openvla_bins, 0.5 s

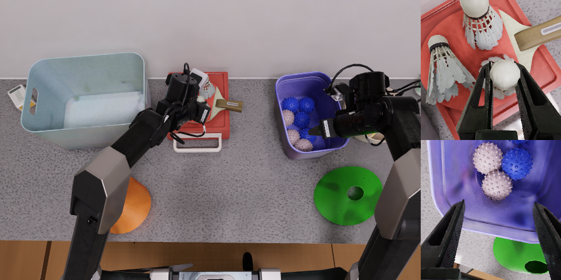R 301 -26 762, -22 10 97, 96 -15 23, 65. L -30 -108 809, 35 -32 88, 87 46 -18, 25. Camera 873, 0 -36 -93

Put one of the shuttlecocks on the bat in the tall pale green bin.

140 143 117 144 139 140 178 140 134 105 129 128 128 27
